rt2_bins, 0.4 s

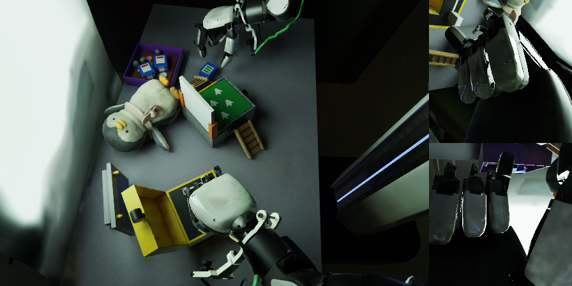R 474 -233 51, 42 66 -62, -84 54 0, 55, tips 40 112 71, 44 32 77, 24 75 5, 38 73 -10, 51 70 -25. L 448 250 121, -24 -40 -89, 66 -74 15, 35, tips 34 -99 76, 37 -39 78, 22 -73 12, 37 -72 -1, 51 -71 -14. Camera 461 380 678, 1 -46 -89, -100 -2 0

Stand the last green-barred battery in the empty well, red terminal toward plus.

0 128 128 128 128 128 128 96 128 128 128 128 128 128 128 128 128 128 128 128 128 128 128 122 135 148 97 138 171 147 128 128 128 128 128 128 128 128 128 128 128 128 128 128 128
